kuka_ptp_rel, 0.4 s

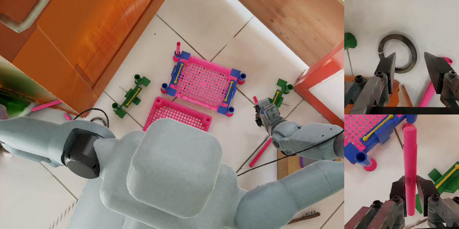R joints 27 47 -128 103 84 6 20, 388 -215 151, 38 27 -88, 74 -66 12, 15. L joints 88 -15 37 -101 25 25 -14, 56 366 55, 35 -10 -93, -89 29 -36, 37. Camera 1 -3 1792, 15 6 -99, 37 -93 0

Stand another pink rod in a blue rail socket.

R: PTP_REL {A1 -5.60, A2 -2.33, A3 9.66, A4 -5.48, A5 7.98, A6 11.37, A7 -2.28}
R: GRIP(0.0)
L: PTP_REL {A1 -4.45, A2 -0.45, A3 3.09, A4 -6.65, A5 18.88, A6 16.44, A7 28.16}
L: GRIP(37.0)
